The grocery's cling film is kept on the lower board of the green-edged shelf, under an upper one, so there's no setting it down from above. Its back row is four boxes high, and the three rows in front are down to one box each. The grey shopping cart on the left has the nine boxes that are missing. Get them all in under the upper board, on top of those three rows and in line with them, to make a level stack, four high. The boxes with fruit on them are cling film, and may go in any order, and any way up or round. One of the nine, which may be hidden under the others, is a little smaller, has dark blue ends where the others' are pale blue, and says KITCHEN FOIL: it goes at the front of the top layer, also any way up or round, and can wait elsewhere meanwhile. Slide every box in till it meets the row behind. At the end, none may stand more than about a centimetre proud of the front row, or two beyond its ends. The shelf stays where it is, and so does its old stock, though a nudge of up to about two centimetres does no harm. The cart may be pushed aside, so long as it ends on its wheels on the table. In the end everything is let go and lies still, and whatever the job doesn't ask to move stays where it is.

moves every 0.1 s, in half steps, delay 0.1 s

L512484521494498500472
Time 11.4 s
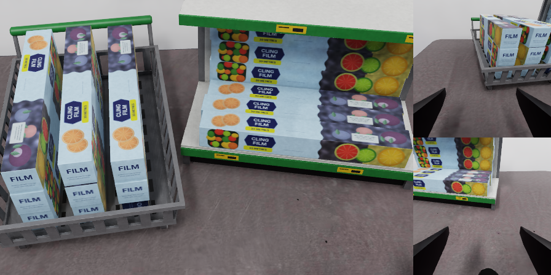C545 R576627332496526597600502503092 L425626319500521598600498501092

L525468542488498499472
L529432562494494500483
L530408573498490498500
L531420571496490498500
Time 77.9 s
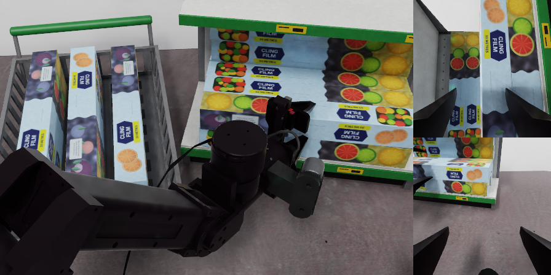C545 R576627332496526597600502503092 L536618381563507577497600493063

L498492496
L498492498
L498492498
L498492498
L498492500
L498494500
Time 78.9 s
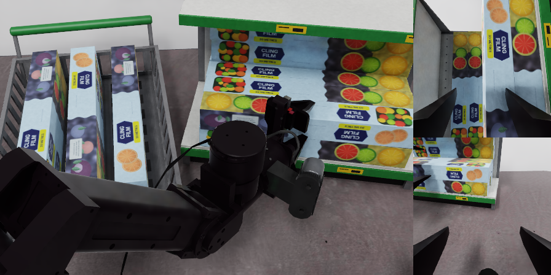C545 R576627332496526597600502503092 L536617380563507578497600494063

hold
L486492479
L473486456
L457478459493490491500
L444480472485482481500
L437488491480474476500
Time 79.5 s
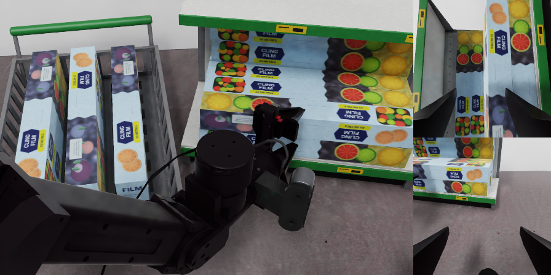C545 R576627332496526597600502503092 L530615373560508580499600491063

L438494501478472474500
L441498505476472472500
L443502508474472472500
L443502512474472474500
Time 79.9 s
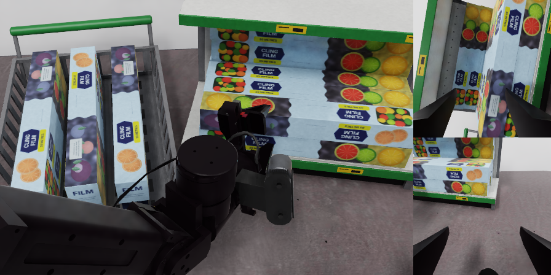C545 R576627332496526597600502503092 L519613372547510588517597480063

L443502512474470474500
L445504512474470474500
L447506512474472474500
L447508512474472474500
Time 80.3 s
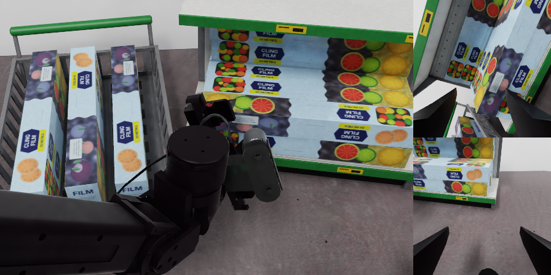C545 R576627332496526597600502503092 L508613374531519593538587470063

L447504512476470472500
L449502512476470472500
L451500514476472472500
L451500514476472472500
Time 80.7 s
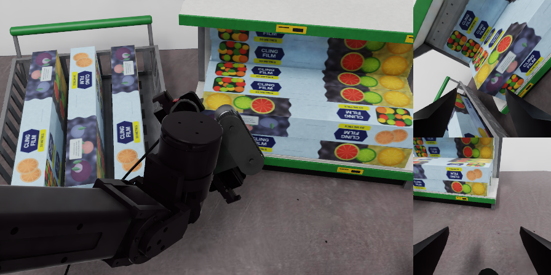C545 R576627332496526597600502503092 L499613376519528594554577466063

L453502512476470472500
L453502510476470474500
L453502510476470474500
L453502510476470474500
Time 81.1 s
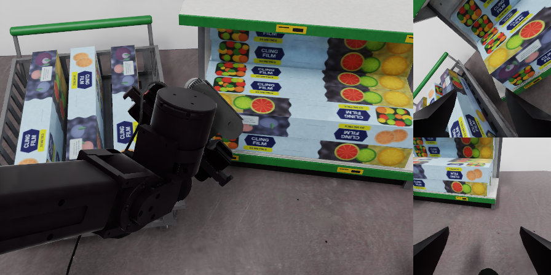C545 R576627332496526597600502503092 L490614379506541591573560468063

L455502511476470472500
L459504509476470472500
L461506507476470474500
L465512505474472474500
